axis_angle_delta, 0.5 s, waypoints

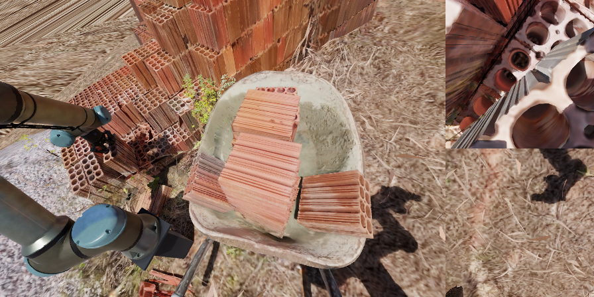R 383 -558 806, 49 2 -87, -1 100 1, 88. L 249 990 382, 1 4 -100, 99 17 2, 32. Camera 119 46 1041, 41 42 -81, 45 -87 -22

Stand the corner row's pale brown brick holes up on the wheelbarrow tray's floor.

left position: -0.1 -0.6 19.3; rotation: 0.80 -0.59 -0.03 0.7; gripper: 2.2
